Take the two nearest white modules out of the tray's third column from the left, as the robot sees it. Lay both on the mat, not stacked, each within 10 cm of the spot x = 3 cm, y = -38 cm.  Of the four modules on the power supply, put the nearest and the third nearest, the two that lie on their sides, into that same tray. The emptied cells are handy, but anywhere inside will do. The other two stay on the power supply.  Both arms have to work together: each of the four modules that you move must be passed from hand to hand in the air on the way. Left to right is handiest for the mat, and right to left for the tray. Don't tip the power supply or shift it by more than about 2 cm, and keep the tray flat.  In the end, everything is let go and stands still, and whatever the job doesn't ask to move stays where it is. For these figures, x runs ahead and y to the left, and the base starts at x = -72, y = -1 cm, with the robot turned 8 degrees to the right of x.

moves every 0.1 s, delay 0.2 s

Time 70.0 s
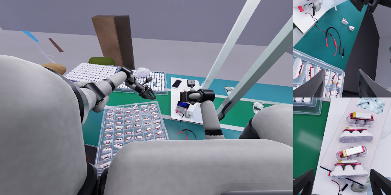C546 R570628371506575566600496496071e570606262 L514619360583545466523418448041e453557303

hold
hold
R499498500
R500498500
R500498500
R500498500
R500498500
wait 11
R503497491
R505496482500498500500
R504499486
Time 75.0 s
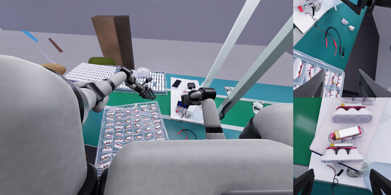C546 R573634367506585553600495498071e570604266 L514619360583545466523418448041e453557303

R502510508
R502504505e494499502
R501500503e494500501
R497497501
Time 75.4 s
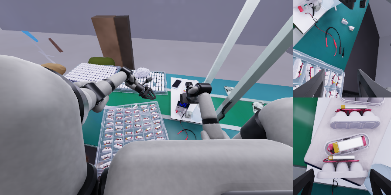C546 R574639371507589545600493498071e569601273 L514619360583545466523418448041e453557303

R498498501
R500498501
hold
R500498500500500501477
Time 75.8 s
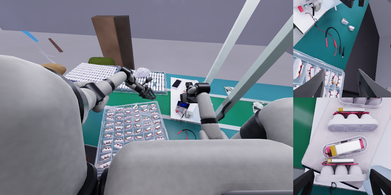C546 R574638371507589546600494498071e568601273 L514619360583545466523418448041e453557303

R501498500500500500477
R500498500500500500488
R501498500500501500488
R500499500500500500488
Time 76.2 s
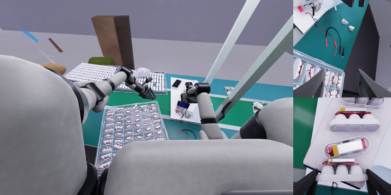C546 R573638371506589546600494498061e568601273 L514619360583545466523418448041e453557303

R500498500
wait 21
R500488500504500500490 L497499505498500500500
R500477500509500500490 L493499510496500499500
R495474499515496500490 L497499509497500499500
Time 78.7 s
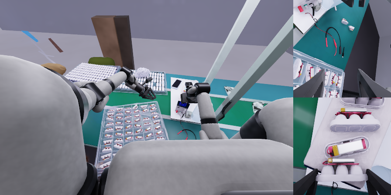C546 R573637371506588547600494498061e568602272 L513620360583544466523417449041e454557303

R491478497519492499490 L504493507499500499500
R478488491519484500490 L509495502
R467496488517478500490 L507498500e507494502
R462504485515474499490 L506500499e505495501
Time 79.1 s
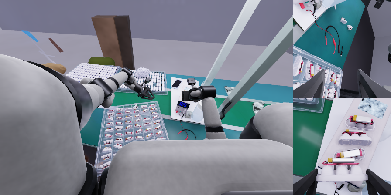C546 R568625371497572570599495509061e574604261 L513621362583542464522415453041e460555306

R459506485514472498490 L506501499
R457506484514471498490 L508500500
R458505484514471498490 L508501499
R459506485514472497490 L508501498
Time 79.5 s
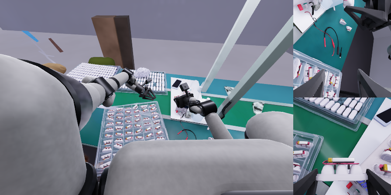C546 R552626367470556577591491541061e585603248 L514621362584541464522414453041e461555306

R459507485514472497490 L508502497
R459506485514471498490 L507503496
R459505486514471498490 L507503497
R478501495509484498490 L504502498
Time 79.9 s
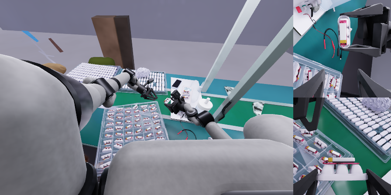C546 R533627360439541568566478572061e594599244 L517622361584541464522415452041e461555306

R495498501503496499490
R501496503
R501497502
R501498501
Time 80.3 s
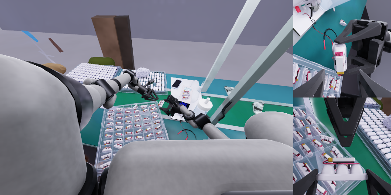C546 R525629357427535558550470581061e595597247 L518623360584541464522415452041e461556306

R501498501
R501498501
R501498501 L501498500
L501498500
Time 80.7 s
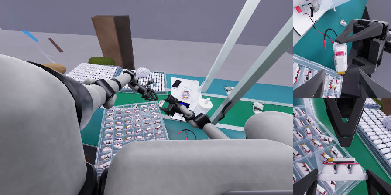C546 R525629357427535558550470581061e595597247 L518623360584542464522415452041e461556306

L501498500
L501498500
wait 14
L506502497
L511507494
L513508492
L512508492
L510505494
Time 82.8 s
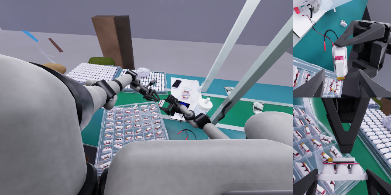C546 R525629357427535559550470581061e595597247 L521624359583542464522415452041e461557306

L509504495
L505502497
L502500499
hold
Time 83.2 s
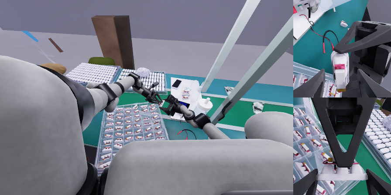C546 R525629357427535559550470581061e595597247 L525627357583542464522415452041e462560305

hold
L499499500500500500465
L498499500500500500465
L498499500500500500479
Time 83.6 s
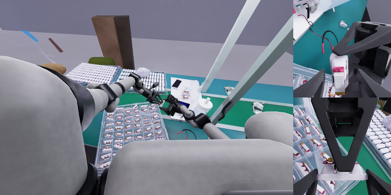C546 R525629357427535559550470581061e595597247 L526627357583542464522415452028e462560305

L499498500500500499493
L499498500500500499493
L499498499499500500493
hold
L500498500
L500498500
L500498500
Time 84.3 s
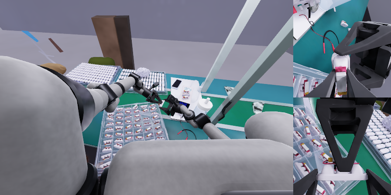C546 R525628357427535558550470581061e595597247 L526627357583542464522415452014e462560305

L500498500
L500498501
hold
R500499500500500500520
R501499500500500500520
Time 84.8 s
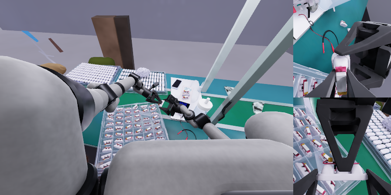C546 R525628357427535558550470581061e595597247 L526627357584542464522415452014e462560305

R500499500500500500514
hold
R512494496498503500500 L488498498503502502500
R524490491496506499500 L476498496505503505500
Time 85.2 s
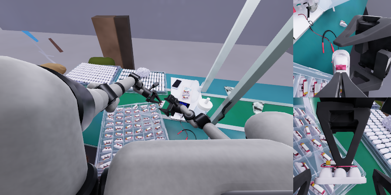C546 R525628357427535558550469581079e595597247 L526627357584541464522415453002e461560305

R533490498491512498500 L463506485509505510500
R538495509487519497500 L451519475513507517500
R539493519484523497500 L448526463514509519494
R533492521482525498500e495500523 L451525459516511520494
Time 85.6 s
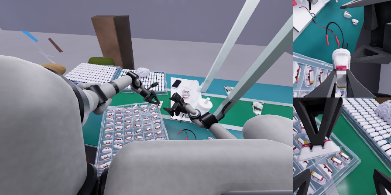C546 R536626357436543564560476576081e598595244 L519627352576553462524423441013e452558301

R535488526482526498500e489502535 L453524457517511520494
R535484527483525497500 L453523459518511519490
R535486527483526498500 L451522460518512519490
R535489527482527498500 L452522460518512520490
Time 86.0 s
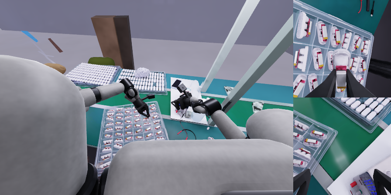C546 R552626365465565567584490554081e595596254 L501638334551579467531447421013e434554291

R532488527482526498500 L454521461518512519490
R531487528483525499500 L455519462518512519490
R525492525485521499500 L458520466516510517490
R519498520486517498500 L465520470514508515490
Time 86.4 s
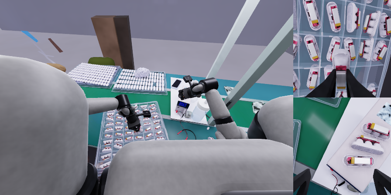C546 R569624375494584554598495520081e583595274 L484649316522596482525477406013e424549281

R508508513488510500500 L477522480509505510490
R504515509490505500500 L487524485505503505490
R500509505495502500500 L493515495503501503490
R499500503 L500504499
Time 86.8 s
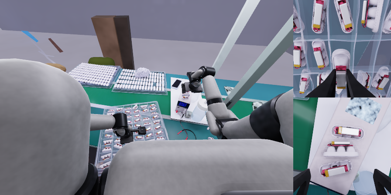C546 R577628382507594534600493498081e575586290 L471660304501600498517498401013e421550276

R496496503 L503498501
R498497502 L501498501
R498497502 L500498501
R498497502 L500497501
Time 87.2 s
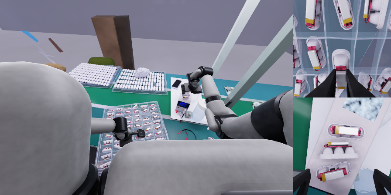C546 R578629382507594533600493498081e574584292 L471662304501600498516498401013e421552275

R498497501 L500497501
R499498501 L500498500
hold
hold
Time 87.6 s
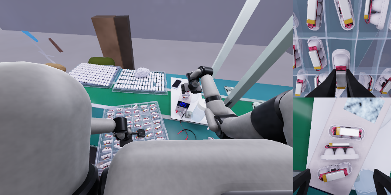C546 R577628383507594534600494498081e574584292 L471662304501600499516499401013e421552275

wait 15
R499502501 L501500500499500502490
R499506502 L501502500499500505490
R500508502 L503504500499500507490
R501507503499501500500 L502505499499500507490
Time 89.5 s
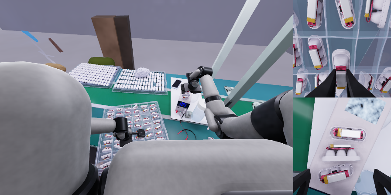C546 R577630383507594534600494498081e574584292 L471662305499600499517499401013e422553276

R501503502e491500502 L502503498499501504490
R501502503e490502501 L502504499499501504490
R496504503 L500505498498500506490
R497507502 L502506499498500506490
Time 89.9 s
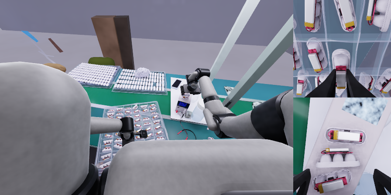C546 R578633385508594534600492497081e573584293 L471663305490599498516500401013e426557279

R500506502 L503506498499500504490
R500505502 L501507498499500503490
R499504503 L500508498
R499504503e493500501 L500508500499500503490
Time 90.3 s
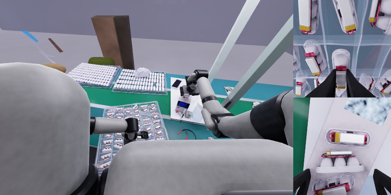C546 R578636385507594533600493497081e571584293 L472666304484599497516499401013e429560281

R499502502e493500501 L501506498
R496500501 L502505499
L500506499
L499507499
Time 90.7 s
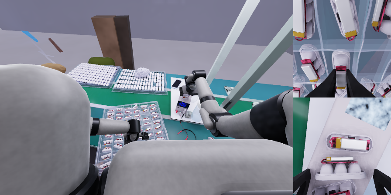C546 R577637386508594533600492498081e570584294 L472669304481598496516499401013e431563282

L500504498
L501501499
hold
hold
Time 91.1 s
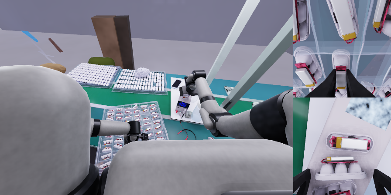C546 R577638386508594533600493498081e570584294 L471671304480598496516499401013e431564282

R500498500500501501467
R500498500500501500467
R500499499500500500482
R500499499500500500488
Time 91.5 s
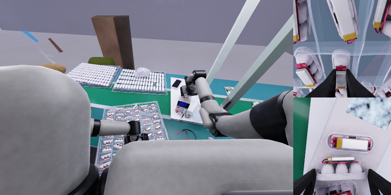C546 R577638386507594533600493497061e570584294 L471671304480598496516499401013e431564282

R501499499500500500488
R500499500500500500488
hold
R500488500504500500490 L501499499500500500514
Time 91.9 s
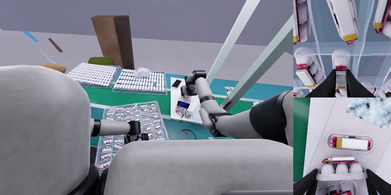C546 R577638386507594533600494497061e570585294 L471671304480598496516499401013e432564282

R501479500507500499490 L501499499500500500513
R496475497513497499490 L500497500500500500511
R494476494518495499490 L500495501
R480488483519488499490 L501480503500499499500
R467497476519483499490 L502466504499498497500
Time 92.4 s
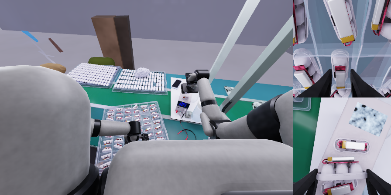C546 R575627387505585552600494500061e572592284 L472671303481598495516498401024e431563282

R456506469517478500490 L504459516496495492518
R453511466516476499490 L505460526494491488518
R450511465516475498490e525505447 L513458541492487482510
R451510465516476497490e524498454 L518459543489485477500
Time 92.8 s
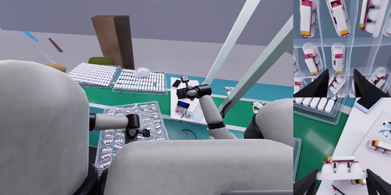C546 R560626378489570571597492523061e579601266 L475660306490599489520491402036e428557282

R451509466516476497490 L518460545488484476500
R451509466516475497490 L516461543487483476500
R451508466516475497490 L519462542486483475500
R450508466516475498490 L521462543487484474500
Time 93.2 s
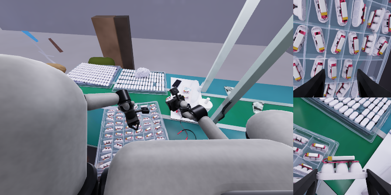C546 R537629364463551578583481552061e589601249 L484644324528593475533466412041e426549284

R451509467516475498490 L526464540487485474500
R451509467517475497490 L528467536487486475500
R472505481510486498490 L528477526490489480500
R494501496502496499490 L527485518493492485500
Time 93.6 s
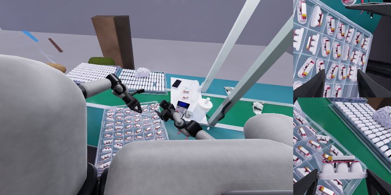C546 R516632350436532570560464572061e593598244 L492628343565571471535439429041e429550288

R503495505 L526499504495496492500
R501496503 L525509495497498497500
R500497502 L515506496
R500497502 L505501498
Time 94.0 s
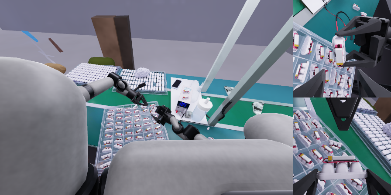C546 R511634346431530566554461575061e593598244 L502624349579555472529427438041e434556292

R501498501 L499498501
R501498501 L499498501
R500498501 L499498501
R500498501 L500498501
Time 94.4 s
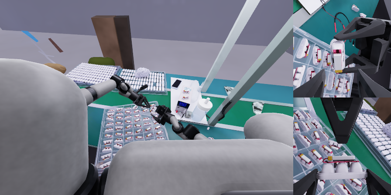C546 R511633346431530566553460575061e593598244 L504626348579554472529426439041e435558292

L499498501
L499498501
L500498501
L500498501
L500498501
L500498500
L500498500
hold
hold
L500498500
hold
hold
hold
L501498500
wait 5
L505503499
L511509499
L515510498
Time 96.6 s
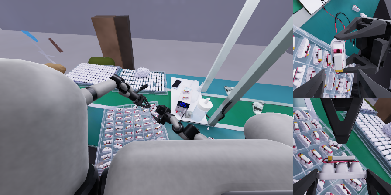C546 R511633347431530565553460575061e593598244 L504627348579555473530427439041e436558292

L514511495
L510510495
L509509495
L505506496
